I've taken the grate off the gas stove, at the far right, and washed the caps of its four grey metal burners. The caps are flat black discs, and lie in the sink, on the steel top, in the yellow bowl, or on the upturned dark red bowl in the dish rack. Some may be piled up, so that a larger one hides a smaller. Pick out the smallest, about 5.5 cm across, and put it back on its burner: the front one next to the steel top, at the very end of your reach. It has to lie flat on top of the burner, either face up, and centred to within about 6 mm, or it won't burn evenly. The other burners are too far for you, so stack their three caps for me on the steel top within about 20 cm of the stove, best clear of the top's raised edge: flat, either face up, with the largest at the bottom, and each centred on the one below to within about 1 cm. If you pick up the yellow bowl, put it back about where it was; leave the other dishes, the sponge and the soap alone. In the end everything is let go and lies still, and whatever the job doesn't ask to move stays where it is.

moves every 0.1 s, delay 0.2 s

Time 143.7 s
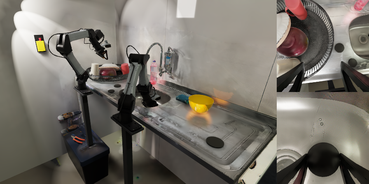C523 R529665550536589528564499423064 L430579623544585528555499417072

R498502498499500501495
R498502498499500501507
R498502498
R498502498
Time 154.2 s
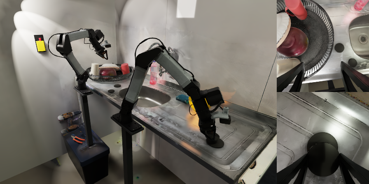C523 R588628417542589484465499406064 L430579623544585528555499417072

R513508496
R514508496
R513508496
R513506497
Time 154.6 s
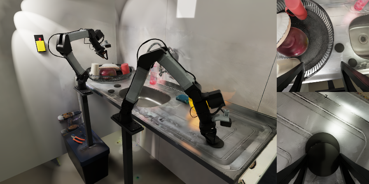C523 R589631417540590484465499406064 L430579623544585528555499417072

R511504497
R510502497
R510502498
R509502498
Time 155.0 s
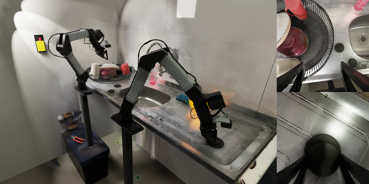C523 R590632417541590484465499406064 L430579623544585528555499417072

R509502498
R508501498
R506500499
R504499499
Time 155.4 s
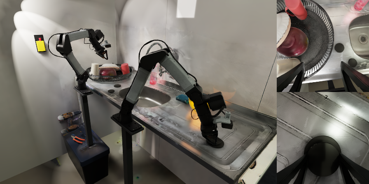C523 R591633416541589484465499406064 L430579623544585528555499417072

R501499500
hold
hold
hold
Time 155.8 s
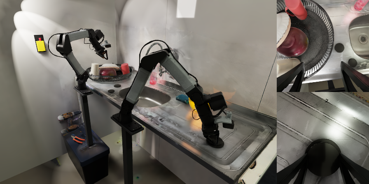C523 R592632416543589483465499406064 L430579623544585528555499417072

R500500500500500500519
R500500500501500500519
R499501500501500501511
R498502501
R497503501
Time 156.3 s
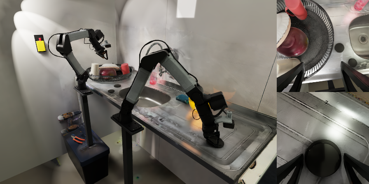C523 R593631416543588483465499406082 L430579623544585528555499417072

R496504502
R496494502
R496484502
R491475512501498501500
R486468522500496501500
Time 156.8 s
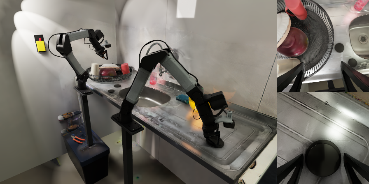C523 R592631416542589483465499406082 L430579623544585528555499417072

R480467534500494500500
R475470540500493501500
R471479539501493502500
R469485537501494503500
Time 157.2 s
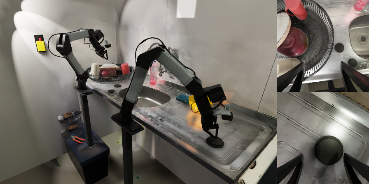C523 R590622424544589486470500405082 L430579623544585528555499417072

R468487537501494503500
R469487538500493503500
R469486537500493502500
R469487536500493502500
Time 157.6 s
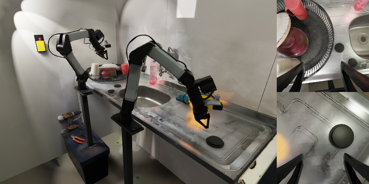C523 R583618437543590491478500402082 L430579623544585528555499417072

R468488535499494502500
R468489535499493502500
R467490534499493502500
R466491533499493502500
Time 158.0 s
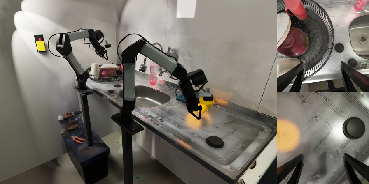C523 R576613450543590495488500401082 L430579623544585528555499417072

R466491532499492502500
R465491532499492501500
R466492531499492501500
R465493530499491501500
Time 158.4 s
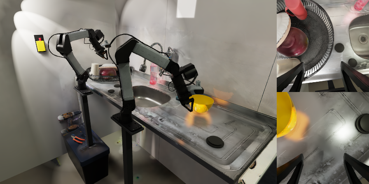C523 R568610463544590500499500400082 L430579623544585528555499417072

R465493529499491501500
R465494528499491501500
R464494527498490500500
R464494526498490500500
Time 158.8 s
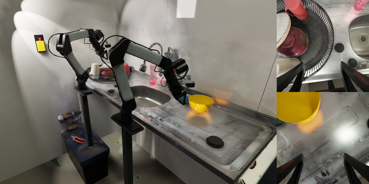C523 R559606475545589506512501401082 L430579623544585528555499417072

R465495524498490500500
R465495523499490500500
R464496522498490500500
R467497519498491500500
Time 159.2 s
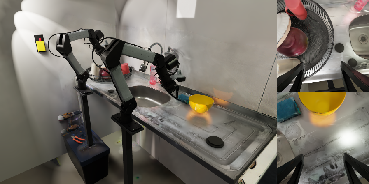C523 R550603487545588513527501404082 L430579623544585528555499417072

R467496518498491499500
R467496518499491499500
R470497514499492499500
R469497514499491499500
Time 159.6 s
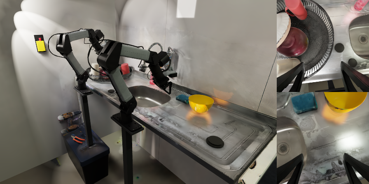C523 R540600497544588520540501409082 L430579623544585528555499417072

R468497514498491498500
R472498512498492498500
R472496512499492498500
R471495513499492498500
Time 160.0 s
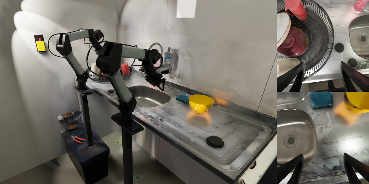C523 R529599505541587527553501416082 L430579623544585528555499417072

R475494511500493498500
R473492513500492498500
R473489514501492497500
R476488513501493497500
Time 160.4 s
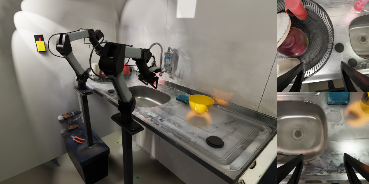C523 R520599511537588530563500422082 L430579623544585528555499417072

R474490515501492497500
R474492516500492498500
R475494515500492498500
R473494518500492498500
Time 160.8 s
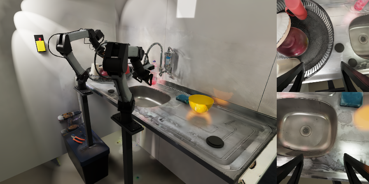C523 R510596518534587536572500431082 L430579623544585528555499417072

R473494519501492498500
R471494522501490497500
R472495524501490498500
R472495527502490498500
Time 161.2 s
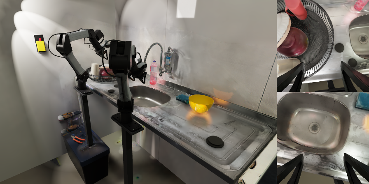C523 R499596525529588539581500442082 L430579623544585528555499417072

R473495530503490498500
R473496532504490498500
R474497534505490498500
R475497536505489498500
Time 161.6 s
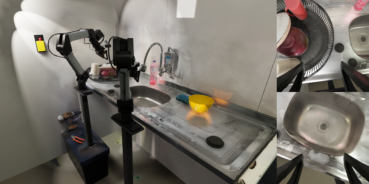C523 R488597533523588541588499453082 L430579623544585528555499417072

R476498538505488498500
R476498540505487498500
R476500541505486498500
R475501542505486499500
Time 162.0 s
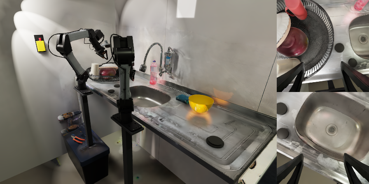C523 R480599544520588544593498462082 L430579623544585528555499417072

R476503543505485500500
R476503543505485500500
R477504544505485500500
R477504544505485500500
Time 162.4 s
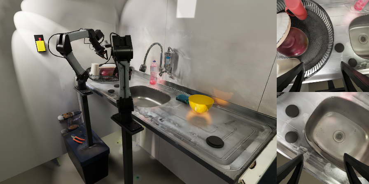C523 R473602557515587547596498473082 L430579623544585528555499417072

R478505544505485500500
R479506544505485500500
R479507544505484500500
R480507544505484500500
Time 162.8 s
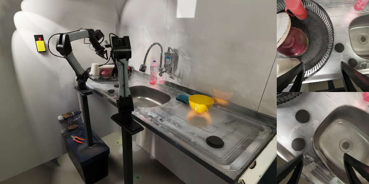C523 R468606570509586550599499485082 L430579623544585528555499417072

R481508544505485500500
R483509543505485500500
R483510543504486500500
R484512541504486500500
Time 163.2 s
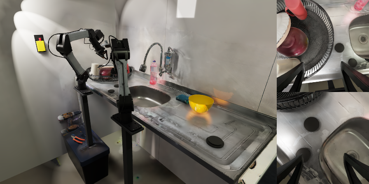C523 R462611583502585553600499497082 L430579623544585528555499417072

R487512538504487500500
R490512531503488500500
R493509526503490500500
R496504519503492500500
